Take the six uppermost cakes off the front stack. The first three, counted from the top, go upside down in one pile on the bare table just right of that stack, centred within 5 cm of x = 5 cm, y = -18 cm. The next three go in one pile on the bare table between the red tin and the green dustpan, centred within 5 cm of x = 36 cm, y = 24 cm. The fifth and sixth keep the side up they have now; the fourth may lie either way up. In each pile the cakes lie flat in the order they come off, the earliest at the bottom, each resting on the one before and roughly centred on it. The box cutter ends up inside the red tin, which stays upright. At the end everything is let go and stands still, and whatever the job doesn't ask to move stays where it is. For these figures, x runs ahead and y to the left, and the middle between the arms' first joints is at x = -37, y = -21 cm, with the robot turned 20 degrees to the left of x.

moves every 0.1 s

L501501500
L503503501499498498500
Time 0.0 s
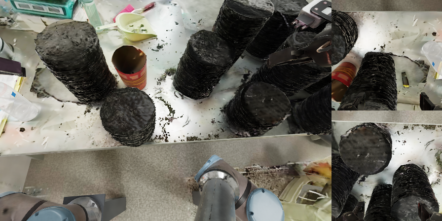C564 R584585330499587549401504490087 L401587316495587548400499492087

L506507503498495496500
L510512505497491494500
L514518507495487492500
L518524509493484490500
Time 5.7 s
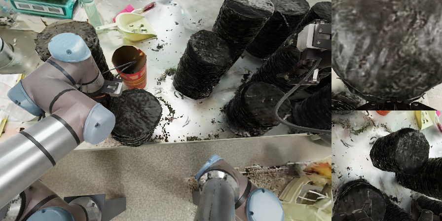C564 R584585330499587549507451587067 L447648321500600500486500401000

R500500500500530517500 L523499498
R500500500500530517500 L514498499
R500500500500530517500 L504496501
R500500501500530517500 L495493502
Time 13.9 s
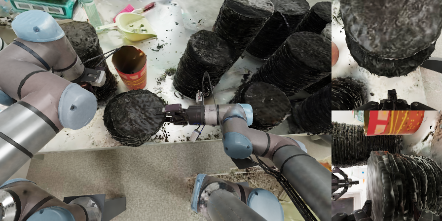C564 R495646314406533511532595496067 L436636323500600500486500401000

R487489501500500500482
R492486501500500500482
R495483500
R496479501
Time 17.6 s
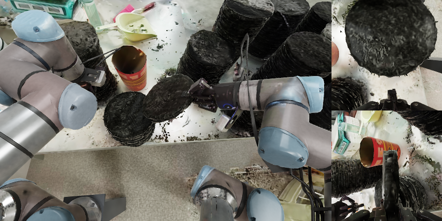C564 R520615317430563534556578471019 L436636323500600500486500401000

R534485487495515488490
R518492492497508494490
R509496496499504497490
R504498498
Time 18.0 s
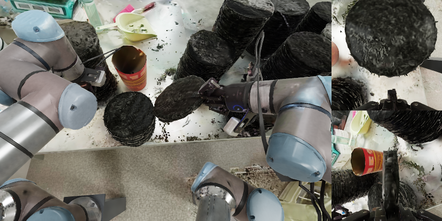C564 R526612315438569538558573464019 L436636323500600500486500401000

R502499499
hold
hold
R501500499514484491490
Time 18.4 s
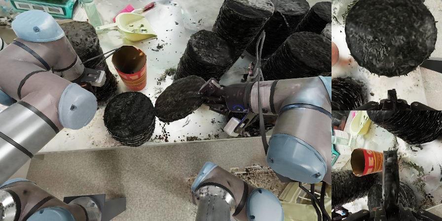C564 R527612315439569538559572464019 L436636323500600500486500401000

R500500499527469482490
R500500499540454474490
R500500500549445469490
R500500500553440466490
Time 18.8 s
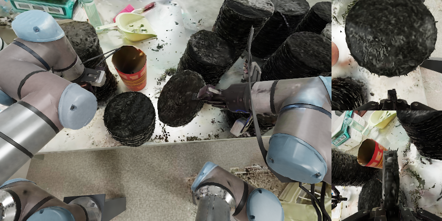C564 R527612315439569538576564506019 L436636323500600500486500401000

R500500500555437465490
R500500500557436464490
R500500500558434463490
R500500500560433462490
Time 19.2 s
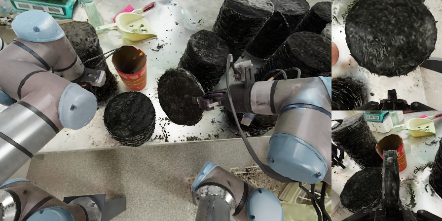C564 R527612315439569538574533558019 L436636323500600500486500401000

R500500500561431461490
R500499500562429461490
R500499500564428460490
R500499500565426459490
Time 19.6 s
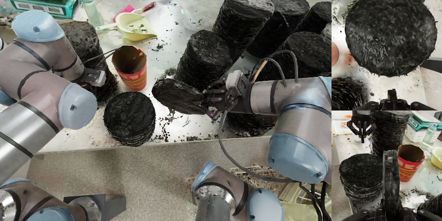C564 R527612315439569538532478592019 L436636323500600500486500401000

R500500500567424458490
R500500501568423457490
R500500501570421456490
R500500501557435464490
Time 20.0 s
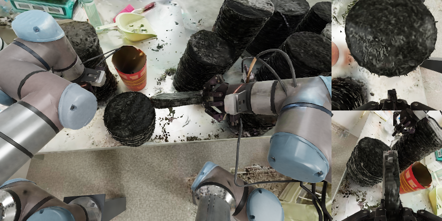C564 R527612315439569538478438576019 L436636323500600500486500401000

R500500500545449471490
R500500500532463479490
R500500500520477487490
R501503503511487493490
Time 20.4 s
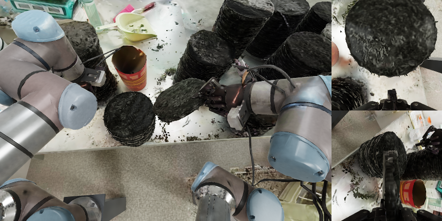C564 R527612315439569538445428541019 L436636323500600500486500401000

R504511510506493497490
R507523520503496499490
R510539529502497501490
R510554536502497502490
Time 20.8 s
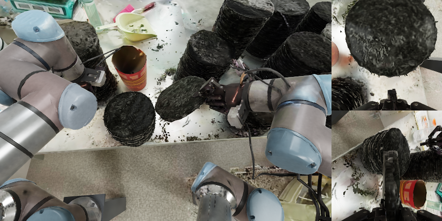C564 R528617319438569538442427536019 L436636323500600500486500401000

R509567539502496503490
R505577536502496503490
R501581530502496503490
R496580522502496503490
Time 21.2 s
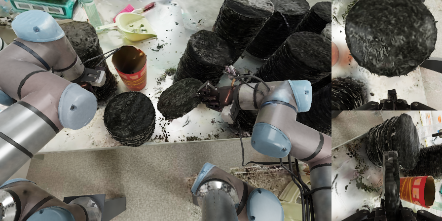C564 R530634328435567537442425533019 L436636323500600500486500401000

R492574514502496503490
R490563507501497503490
R491547502501498502490
R493531500
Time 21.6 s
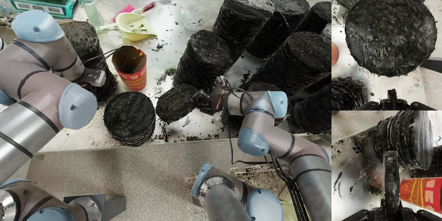C564 R529648331433565536443424531019 L436636323500600500486500401000

R495518499
R497509499
R498504499
R499502499
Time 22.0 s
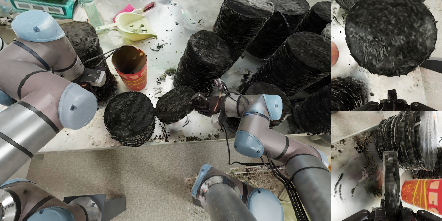C564 R528652331433564536443423530019 L436636323500600500486500401000

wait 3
R500507500 L500505500
R500513500 L500509500
R500518500 L500514500
R500520500 L500516500
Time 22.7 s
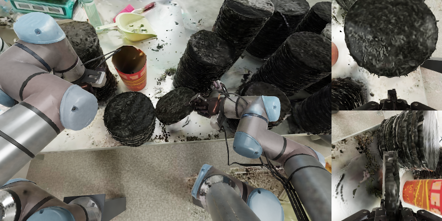C564 R527655331432564536443423530019 L436638323500600500486500401000

R503519498499499499490 L500519500
R506518496498499498490 L500521500
R509516495498500497490 L500522500
R512516493497500495490 L500523500
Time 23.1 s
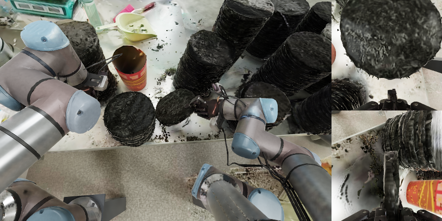C564 R528659330433565536442424530019 L436642323500600500486500401000

R513517492497500495490 L500524500
R513516492497500495490 L500524500
R513517492497500494479 L502520500
R514518492497500494478 L504517500
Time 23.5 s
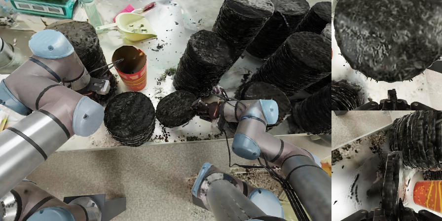C564 R531662329436569534439427532023 L436648323500600500486500401000

R512517493497500495477 L505512500
R511517494497500495490 L510508499
R511516494497500495490 L515505498
R510516494497500495490 L519503497
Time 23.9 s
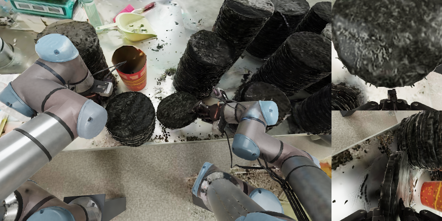C564 R534666327439572533436430533025 L439650322500600500486500401000

R509513495497500496490 L517502497
R508514495497500496490 L518501497
R508514495497500496490 L520501497
R509516495497500495490 L521501497
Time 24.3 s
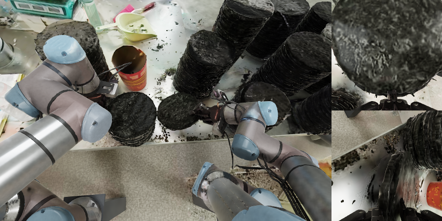C564 R536669326441574531434433535028 L443650322500600500486500401000

R507513495498500496490 L518501497
R507514495498500496490 L519501497
R507514495498500496470 L520500498
R508516495497500495469 L522500497
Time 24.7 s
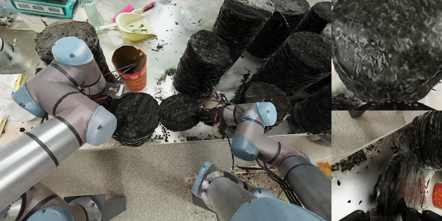C564 R537672326443576530432435535031 L447650321500600500486500401000

R507514496498500496468 L519500498
R505510497498500497467 L510498500
R503507498499500498466 L500497501
R502504498499500499525 L492493502
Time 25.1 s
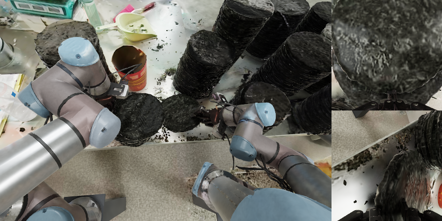C564 R539674325445578529431438536034 L451650321500600500486500401000

R501503498499500499525 L487490502
R501502498499500499525 L483487503
R501502499499500499525 L483486503
R500501499499500500518 L486489503
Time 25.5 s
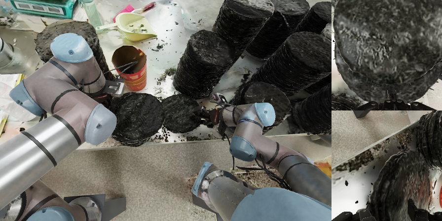C564 R539675325446579529430438537058 L447648321500600500486500401000

R500495500 L486488503
R500488500 L485487503
R500482500 L484486503
R500479500 L483485503
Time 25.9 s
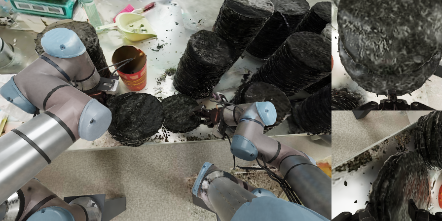C564 R539673324445579528430438537059 L444645322500600500486500401000

R500477500 L482485503
R500476500 L481484503
R500476501 L481484503
R500476501 L481485503
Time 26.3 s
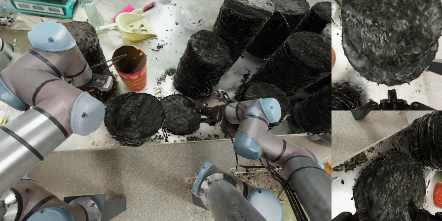C564 R539667324445579528430438537059 L439641322500600500486500401000

R500482500 L486488502
R500487500 L490492501
R501493500 L495495501
R501496500 L497497501
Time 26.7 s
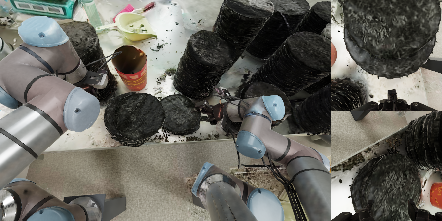C564 R539664324445579528430438537059 L437639323500600500486500401000

R501498500 L499498501
hold
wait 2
R497499500501499501500
R488499496501495504500
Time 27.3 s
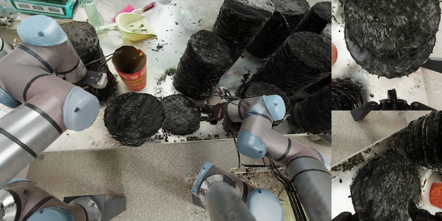C564 R539664324445579528430438537059 L437639323500600500486500401000

R474497490501490509500
R458495484502484515500
R445490479504479521500
R437484476506477526500
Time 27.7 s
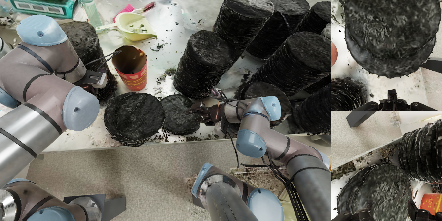C564 R530662321434572522434430528059 L437639323500600500486500401000

R435478476508478530500
R437473478509480531500
R442470481509484531500
R451470486509489528500
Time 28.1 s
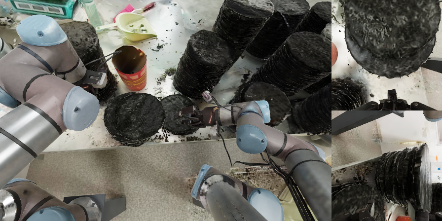C564 R516658316417554514447416514059 L437639323500600500486500401000

R461474490508493524500
R472480494506496518500
R482487497504498511500
R490492499503499506500
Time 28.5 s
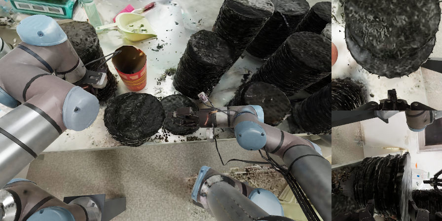C564 R507651313407536511464407505059 L437639323500600500486500401000

R495496500501499503500
R497498500
hold
hold
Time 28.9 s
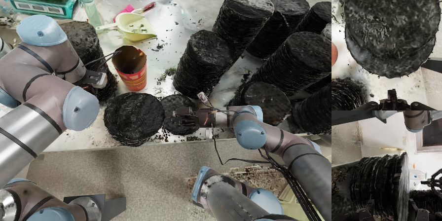C564 R506651313407535511466406504059 L437639323500600500486500401000

hold
hold
hold
R494500500500500500487
R488501501500500500487
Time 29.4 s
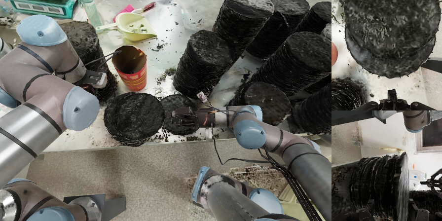C564 R506651313407534511466406504059 L437639323500600500486500401000

R483501502500500500487
R479502502
R482502501
R481501501
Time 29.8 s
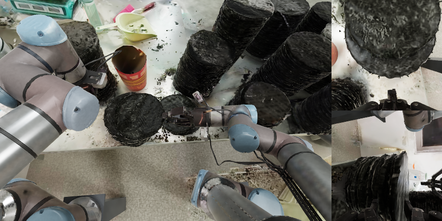C564 R502651314407534511466406504046 L437639323500600500486500401000

R480501501
R479502502
R477502502
R482502501
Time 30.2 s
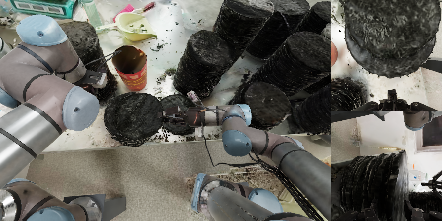C564 R497651314407534511466406504046 L437639323500600500486500401000

R487501500500501500472
R492500500500501500472
R496500499500501500472
hold
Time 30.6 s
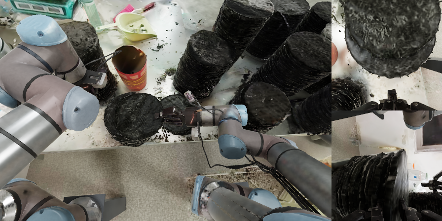C564 R494651315407534511466406504023 L437639323500600500486500401000

R499501499500500500489
R500501499
hold
hold
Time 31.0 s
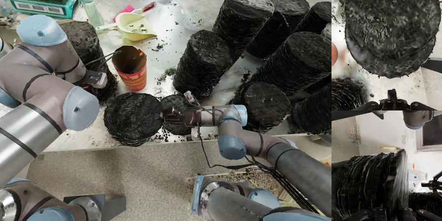C564 R494651315407534511466406504018 L437639323500600500486500401000

hold
hold
hold
hold
